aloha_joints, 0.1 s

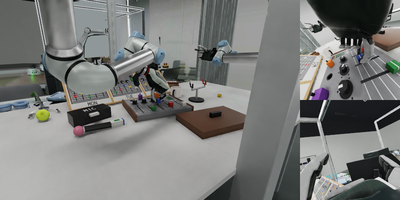R joints 85 -81 83 -190 -81 5, 771 -800 395, 59 71 37, 80 -53 -27, 94, tips 37 78 213, 34 190 206, 11 102 144, -14 105 142, -31 108 141. L joints -33 -147 -88 34 134 154, 427 -50 73, 17 -3 -98, -20 -98 0, 23, tips -28 101 210, -31 138 211, -14 98 148, 10 103 143, 26 109 141. Camera -361 557 398, 78 -54 -31, -57 -82 0
[-0.575, -2.566, -1.543, 0.591, 2.338, 2.681, 0.24, -0.028, 0.101, 0.210, -0.031, 0.138, 0.211, -0.014, 0.098, 0.148, 0.010, 0.103, 0.143, 0.026, 0.109, 0.141, 1.490, -1.421, 1.457, -3.322, -1.418, 0.079, 1.00, 0.037, 0.078, 0.213, 0.034, 0.190, 0.206, 0.011, 0.102, 0.144, -0.014, 0.105, 0.142, -0.031, 0.108, 0.141]

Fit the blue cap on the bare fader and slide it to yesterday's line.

[-0.573, -2.562, -1.538, 0.582, 2.336, 2.681, 0.00, -0.029, 0.100, 0.210, -0.031, 0.138, 0.211, -0.014, 0.098, 0.148, 0.010, 0.103, 0.143, 0.026, 0.109, 0.141, 1.490, -1.421, 1.457, -3.322, -1.418, 0.079, 1.00, 0.037, 0.078, 0.213, 0.034, 0.190, 0.206, 0.011, 0.102, 0.144, -0.014, 0.105, 0.142, -0.031, 0.108, 0.141]
